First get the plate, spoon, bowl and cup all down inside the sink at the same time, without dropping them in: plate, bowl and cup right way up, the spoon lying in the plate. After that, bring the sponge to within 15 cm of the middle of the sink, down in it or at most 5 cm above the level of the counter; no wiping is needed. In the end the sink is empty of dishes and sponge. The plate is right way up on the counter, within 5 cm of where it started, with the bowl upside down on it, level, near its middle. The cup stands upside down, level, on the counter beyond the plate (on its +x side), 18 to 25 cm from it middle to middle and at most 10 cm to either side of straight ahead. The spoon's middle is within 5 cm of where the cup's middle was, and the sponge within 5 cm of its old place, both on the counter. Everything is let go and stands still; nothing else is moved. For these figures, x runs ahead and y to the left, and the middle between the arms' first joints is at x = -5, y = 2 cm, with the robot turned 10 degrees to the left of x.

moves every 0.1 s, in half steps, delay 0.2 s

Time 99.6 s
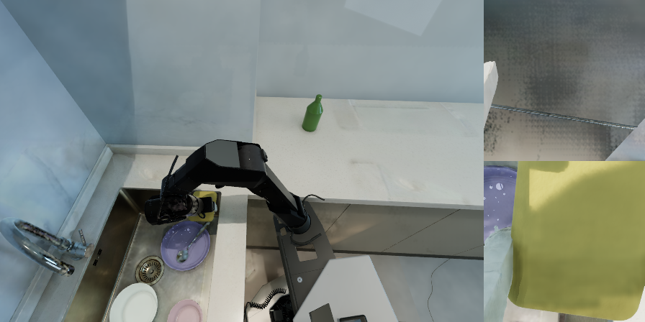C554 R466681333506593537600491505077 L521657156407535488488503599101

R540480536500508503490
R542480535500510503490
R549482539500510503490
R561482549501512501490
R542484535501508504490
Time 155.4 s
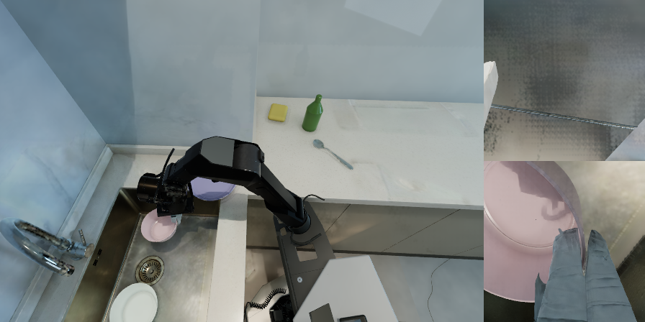C554 R443685324476597494594524522003 L521657156407535488488503599101

R480468566501540501498
R482474565501540501498
R483480569501540501498
R486488566500538500498
R486494561500534500498
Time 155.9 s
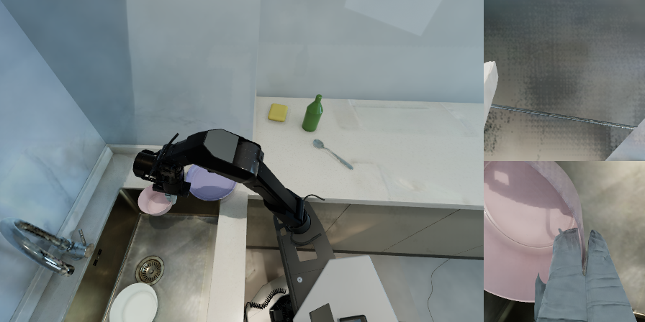C554 R439676339474596503596526488003 L521657156407535488488503599101

R491502542500522500498
R494516528500514500498
R497524523500512500498
R497526520500510500498
R500522517500510497498
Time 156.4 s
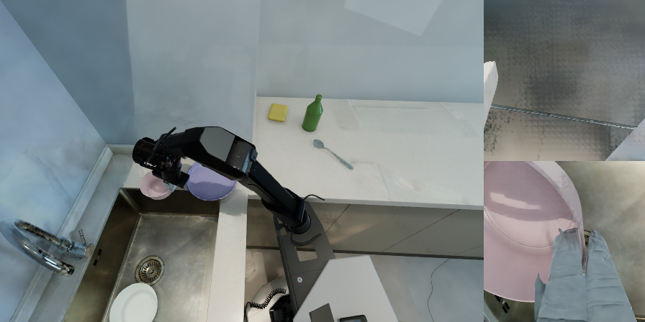C554 R437676349474596509591527467003 L521657156407535488488503599101

R500518511
R498520507
R499520504
R501520504
R501518504
